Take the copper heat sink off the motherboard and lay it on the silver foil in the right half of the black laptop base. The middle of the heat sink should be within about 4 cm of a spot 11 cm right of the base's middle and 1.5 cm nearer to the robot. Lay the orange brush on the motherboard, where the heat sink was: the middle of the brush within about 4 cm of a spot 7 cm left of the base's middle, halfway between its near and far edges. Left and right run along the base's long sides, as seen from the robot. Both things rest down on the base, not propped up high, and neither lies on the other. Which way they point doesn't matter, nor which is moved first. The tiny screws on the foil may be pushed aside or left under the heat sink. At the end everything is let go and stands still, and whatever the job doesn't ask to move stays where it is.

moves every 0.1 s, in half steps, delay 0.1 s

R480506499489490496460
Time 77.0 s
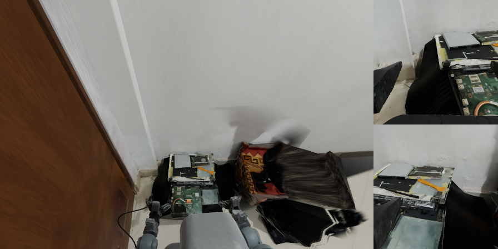C548 R557795372477528593597497524101e604768217 L459794367511527596599500488102e442771205

R459514496478480493460
R449504499477474491460
R448506501478474490467
R448506501480474489478
R448508498480472489489e567504598
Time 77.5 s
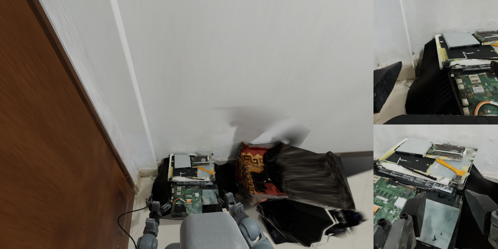C548 R547800370464549580591497542045e614770230 L459794367511527596599500488102e442771205

R449508499481472487500e641444653
R453514501483472486500
R458522497483470480500
R456522498483470480500e575396684
R459522501486470481500
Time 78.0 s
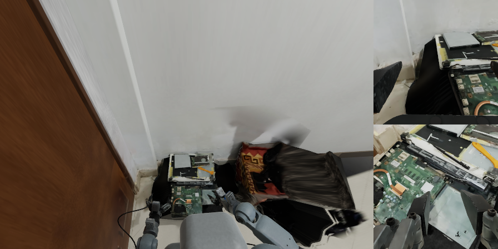C548 R533803369452566558576498565038e639755268 L459794367511527596599500488102e442771205

R460522503489470481500
R459522501489470481500
R463522503490470479500e479404643
R461524504493468480500
R463524506493468480500
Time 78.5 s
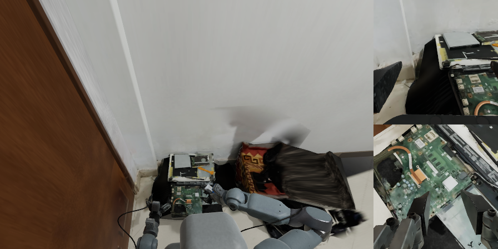C548 R521809367451579536555497584038e640732307 L459794367511527596599500488102e442771205

R464526502493468480500e441420609
R467522508497468481500
R466524506498468483500
R467526505500470482500e424446577
R484516506501482489500e448452550
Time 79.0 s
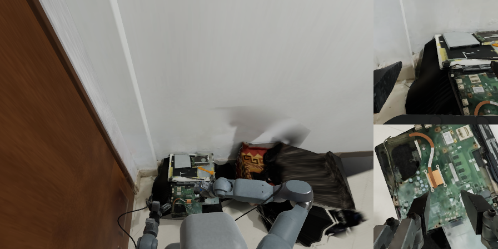C548 R509815366457589516524494597038e624715332 L459794367511527596599500488102e442771205

R487514506501484492500
R484520503501480489500
R477516501502480490500e441460538
R490510506500490494500e456454528
R495508507500492494500
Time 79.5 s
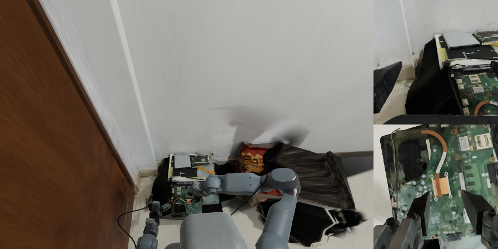C548 R504818366460591511509493599038e612707342 L459794367511527596599500488102e442771205

R495510504502490493500
R490508501500488494500e456464520
R491508502502490496500e452454521
R494508508503490495500
R493510504502490493500
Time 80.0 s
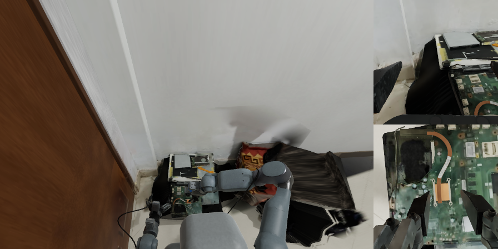C548 R501820366464593507499492600038e602698347 L459794367511527596599500488102e442771205

R495506504502494496500e461468510
R501502504e476470505
R507502508
R503502503
hold
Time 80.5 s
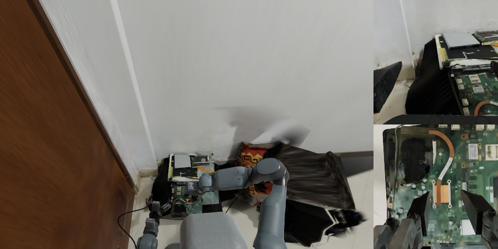C548 R500820366465593507496491599038e596695348 L459794367511527596599500488102e442771205

hold
R501520502500502500500
R498536501500504500500
R499530496
R499524496e473490508
R497524500e468486509
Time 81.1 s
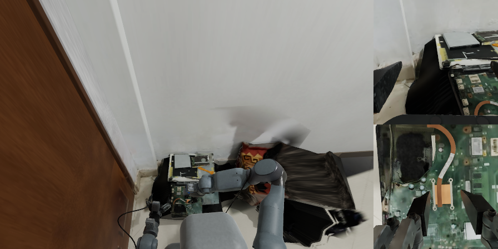C548 R499826366464593507498491600038e595698349 L459794367511527596599500488102e442771205

R504524502502502499500
R503514503
R500512497
R500512500e483496504
R500516500e480496504
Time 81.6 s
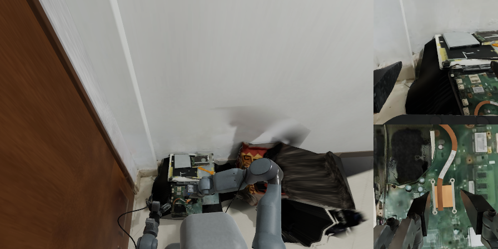C548 R500830366465593508499491600038e591697350 L459794367511527596599500488102e442771205

R501512502
R501510502
R499512498
R499508498
hold
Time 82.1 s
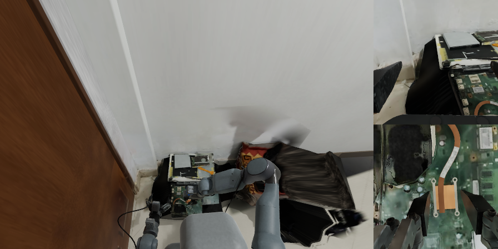C548 R500833366465593508499491600038e589697351 L459794367511527596599500488102e442771205

hold
hold
R500500500500498500461
R500500500500500500461
R500500500500500500473
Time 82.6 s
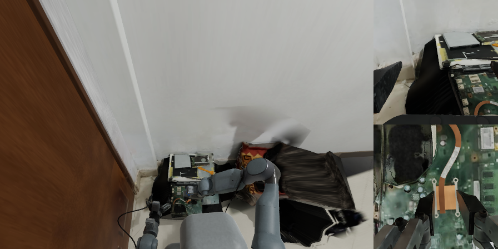C548 R500833366465593508498491600027e589697351 L459794367511527596599500488102e442771205

R500500500500500500473
R500500500500500500473
R497492500
R494484500
R494474500
R490464501
R489450502
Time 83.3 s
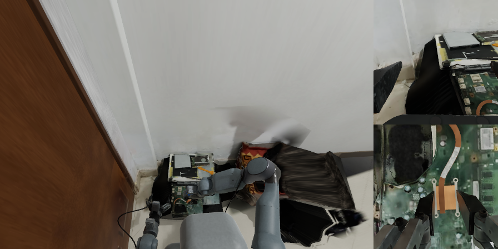C548 R500831366466594508499491600027e589696351 L459794367511527596599500488102e442771205

R490444501
R493462501
R496488495e496486498
R498498494e493492501
R499498496
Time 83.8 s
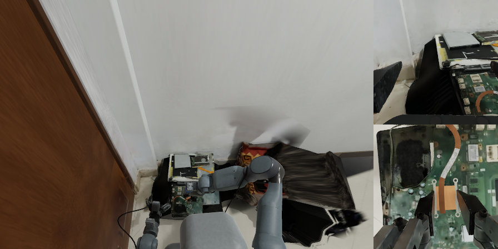C548 R499823366465593509499490600028e590690349 L459794367511527596599500488102e442771205

hold
R499498496
hold
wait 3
R529502506498496501490
R559502513500492503490
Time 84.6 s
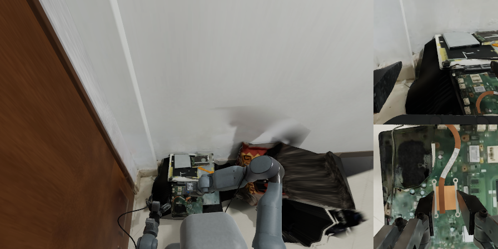C548 R500823365464593507496491600028e592689349 L459794367511527596599500488102e442771205

R577504521501492502490
R573502516500492503490
R560502514500494503490
R563504517501494502490
R567502519500492503490
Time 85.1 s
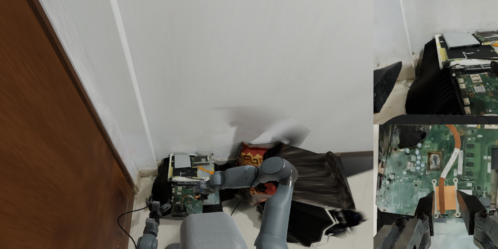C548 R516823369461592504490491599028e602687345 L459794367511527596599500488102e442771205

R569502522500494503490e551506477
R571502523501494502490e553510475
R568502520500494503490
R565504520500494503490
R569504522501494502490
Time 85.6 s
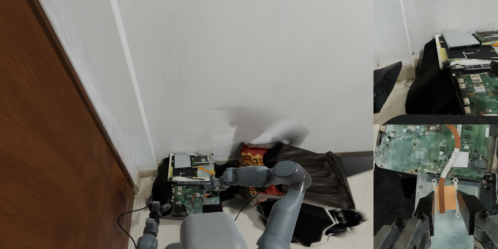C548 R534824373458591500481491598028e613687339 L459794367511527596599500488102e442771205

R569502522501492502490
R557502520
R545512519501498502490e524518487
R537520513500496503490e519526491
R532522512
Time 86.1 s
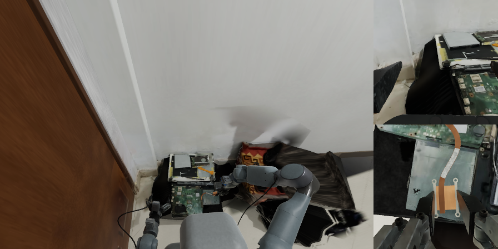C548 R547826375456590497476491597028e619689335 L459794367511527596599500488102e442771205

R518512511
R508514506
R505520503
R505520503500498500490
R505516506
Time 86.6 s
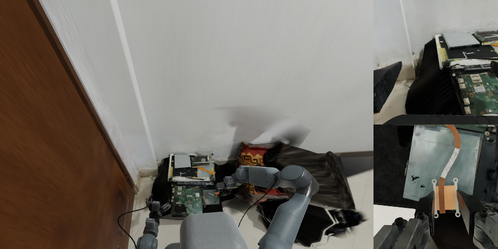C548 R550829376455589497476491597028e620692336 L459794367511527596599500488102e442771205

R505514506
R503514503
R501514504
R501510504
R501504504
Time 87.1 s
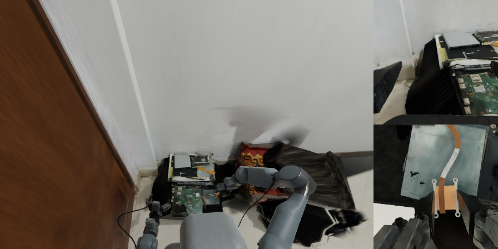C548 R550833376456590496475492596028e619694337 L459794367511527596599500488102e442771205

R500502506
R500500506
R500500506
R498500504
hold
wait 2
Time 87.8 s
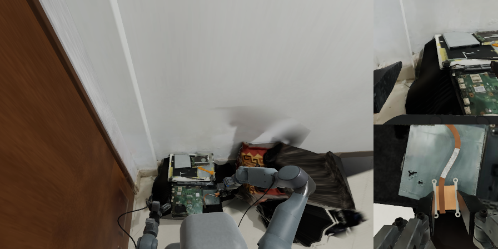C548 R550833377455589497475491596028e619695337 L459794367511527596599500488102e442771205

hold
R501500502502500499517
R501500502500500500517
R500500497500500500514
hold
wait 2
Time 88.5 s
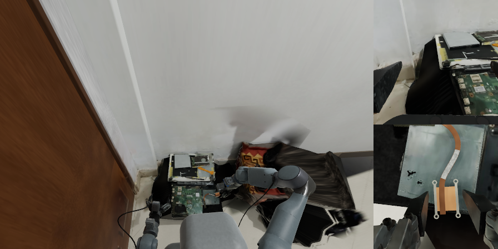C548 R550833377456590497475491596043e619694337 L459794367511527596599500488102e442771205

hold
R500478500
R500458503500502500500
R490440525498512501500
R482434540497520500500
R473452558498522501500
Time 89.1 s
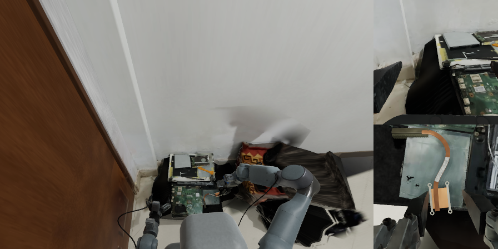C548 R549824380456590499481492598043e620690335 L459794367511527596599500488102e442771205

R469474564498522501500e492512509
R476488564497522500500e488522513
R473488566498524501500
R473490569498526501500
R474490568498524501500
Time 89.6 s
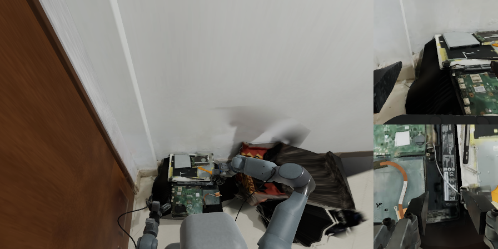C548 R542818395456590506503494600043e616691338 L459794367511527596599500488102e442771205

R475490569498524501500
R475490572498524501500
R475490569497524500500
R477494565500522500500e479530516
R480496557500518500500e484532512
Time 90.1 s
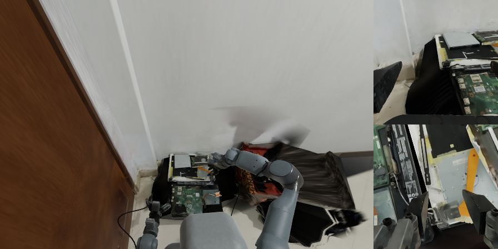C548 R535816412458590513524497597043e609695343 L459794367511527596599500488102e442771205

R483500544498516501500
R483498539500512503500
R492498528498508501500
R496502522500508500500
R493502519500506500500
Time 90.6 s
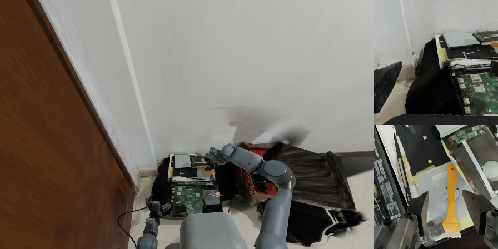C548 R531815422459590518535498593043e604700346 L459794367511527596599500488102e442771205

R492502515498506501500
R496502517
R496502517500504500500
R495502515500506500500
R493500514
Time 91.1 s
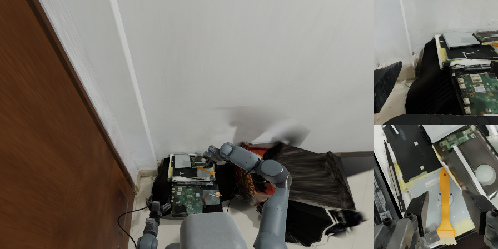C548 R530816425460590519539498592043e602701347 L459794367511527596599500488102e442771205

R497502508e487494506
Re490492504
R505502503
R504500505
R503498503
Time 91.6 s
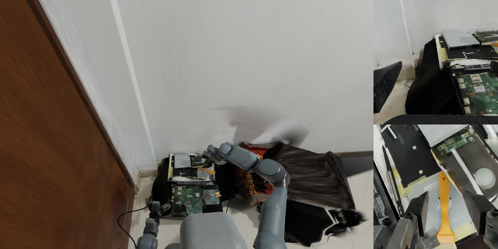C548 R529816426460590519540499592043e599701348 L459794367511527596599500488102e442771205

hold
hold
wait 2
R502520499494502487485
R505538496489504475485
R499544496486502472489
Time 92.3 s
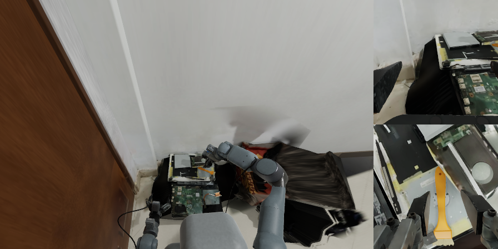C548 R529820426468593516541498591031e595702349 L459794367511527596599500488102e442771205

R506544498486502472500
R507528505493502482500
R507522505495502488500
R511524504495504488500e457508506
R502524499496502490500e457510506
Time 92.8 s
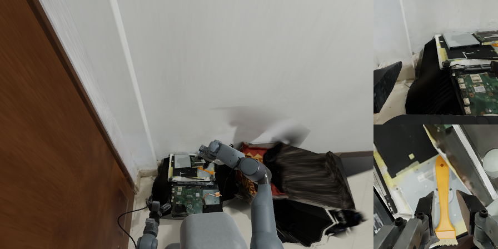C548 R530827426483598509542499591028e581705353 L459794367511527596599500488102e442771205

R506516500499500493500
R506514500
R504516499
R500518497497500497500
R500514497e480506501
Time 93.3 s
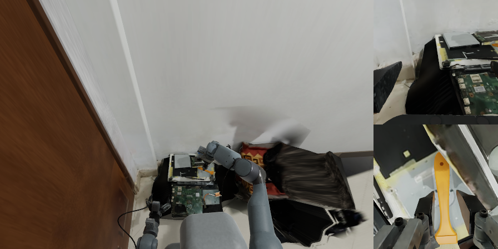C548 R530831426487599508543499590028e576707353 L459794367511527596599500488102e442771205

R500510500
R504510502
R501506502
R499506496
hold
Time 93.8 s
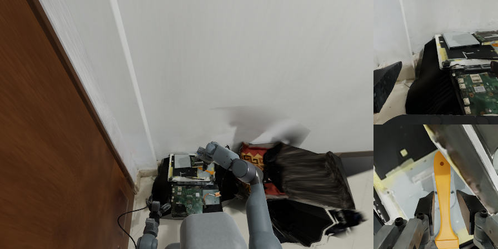C548 R531833426488599507543499590028e573709353 L459794367511527596599500488102e442771205

hold
R499502496500500500494
R498504494500500500494
R498504494498500501488
R499502498498500501488
R499502498500500500488
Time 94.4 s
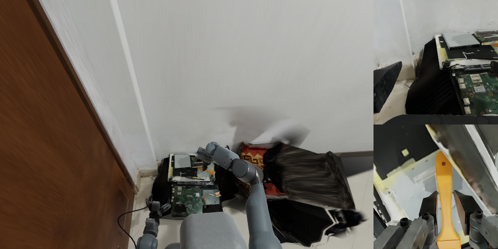C548 R530833425487599507543499590021e573709353 L459794367511527596599500488102e442771205

R499502498500500500494
R500502497500500500494
R499502496500500500494
R497502497500500500504
hold
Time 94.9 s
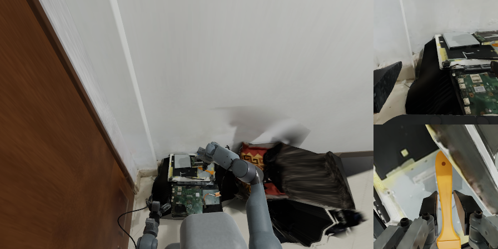C548 R530833426487599508543498590021e574709353 L459794367511527596599500488102e442771205

hold
R500502497500500500490
R500500497
hold
hold
hold
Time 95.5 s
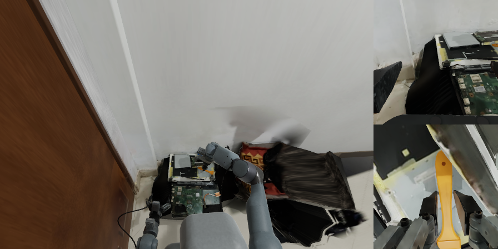C548 R530833425487599508543498590021e574709353 L459794367511527596599500488102e442771205

hold
R500500500499486498490
R502498499499474498490
R505498503500474497490
R510498505500474497490
R510494505502480496490
R510492505502486496490
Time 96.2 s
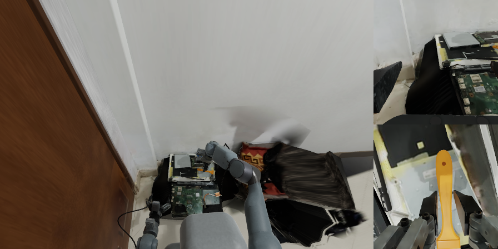C548 R530833424487599503523500597021e571709354 L459794367511527596599500488102e442771205

R507492505502492499490
R502494509e507504499
R504494510
R498494507
R501494507
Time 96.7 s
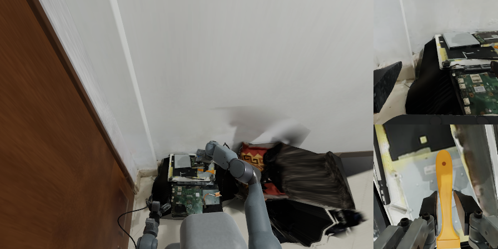C548 R531833423488599503518499598021e571709354 L459794367511527596599500488102e442771205

R502494509
R501496507
R502496506
R503498503
R500498503
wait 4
R497484497
R496468495500502500490
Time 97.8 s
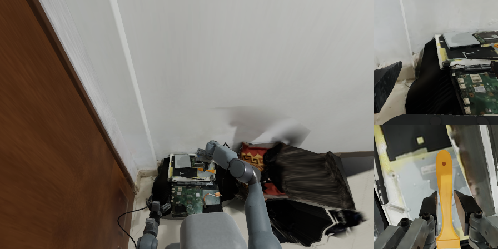C548 R531832424488599503518499598021e572707353 L459794367511527596599500488102e442771205

R485452486503506500490
R478448474501508502490
R461466452500508503490
R453486443501508502490
R456498440498504501490
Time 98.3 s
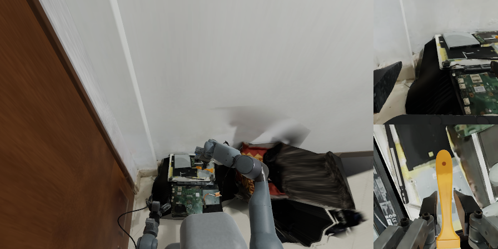C548 R525822418488599508527496596021e577697353 L459794367511527596599500488102e442771205

R457500442498506501490
R456500443501508502490
R449502436501508502490
R448504434500508503490
R451504434500506503490e483476499
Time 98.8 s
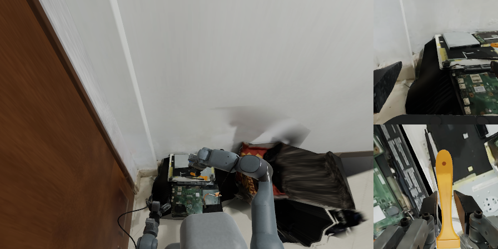C548 R515822407487599510534495594021e579694352 L459794367511527596599500488102e442771205

R453502437501506502490e475472498
R456502437502506499490
R458506436502508499490
R452504436501508502490
R449504433500506500490e465484499
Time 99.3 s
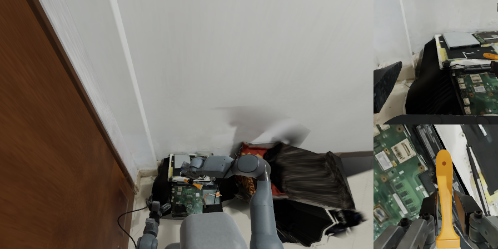C548 R501822391487598514543493590021e575690352 L459794367511527596599500488102e442771205

R451504434500508500490e455480500
R463502448503506500490
R475516459502504499490
R474522464500504500490
R477524464
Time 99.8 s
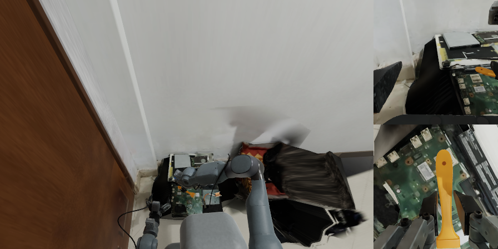C548 R492823381487598516549492587021e569690352 L459794367511527596599500488102e442771205

R489516478
R495518488500500500490
R498520494
R499522493
R502520499
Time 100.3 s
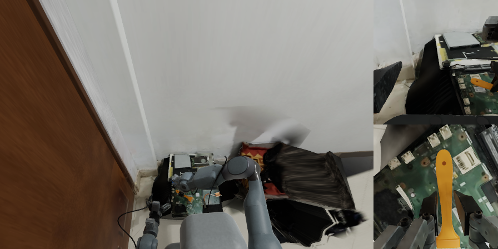C548 R489828376487598516549493587021e566693353 L459794367511527596599500488102e442771205

R503518500
R504518499
R506518500
R504514499
R503508500e507514502
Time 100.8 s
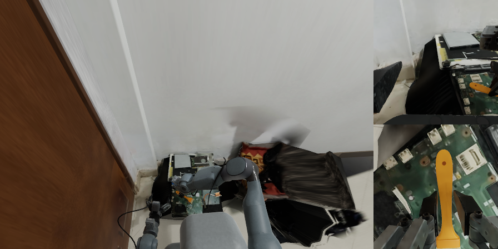C548 R489832376487598516549493587021e565696353 L459794367511527596599500488102e442771205

R503504500e507512502
hold
hold
hold
R502502499500502500514
